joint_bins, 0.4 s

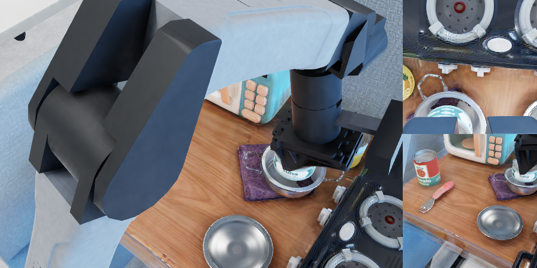R joints -10 118 98 -65 11 74, 401 -62 80, 6 -21 -98, -99 -10 -4, 3. Camera 42 -183 569, 51 40 -76, 61 -79 0

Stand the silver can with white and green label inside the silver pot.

128 135 129 128 127 128 0
